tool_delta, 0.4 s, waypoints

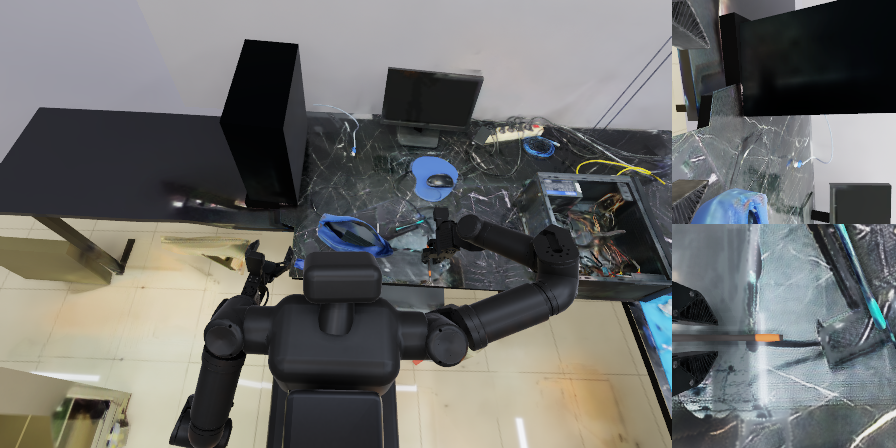R 363 1191 530, 1 99 13, 100 0 -5, 25. L -195 1094 555, 20 28 94, 98 0 -21, 108. Camera 1212, 1 87 50, 100 -1 0

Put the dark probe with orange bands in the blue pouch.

R500501506500499500475
